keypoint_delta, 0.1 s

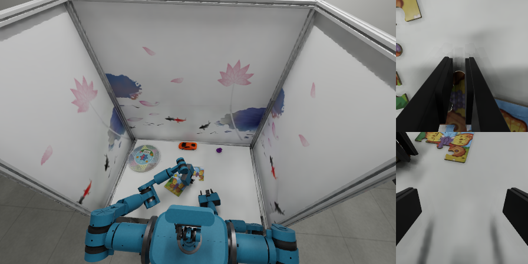R 80 1235 452, -13 63 77, 99 -1 17, 72. L -34 1269 548, 25 97 -8, -32 1 -95, 10. Camera 1294, 1 76 65, 100 -1 0

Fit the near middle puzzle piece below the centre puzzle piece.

R500500500 L502500502502501503499501495
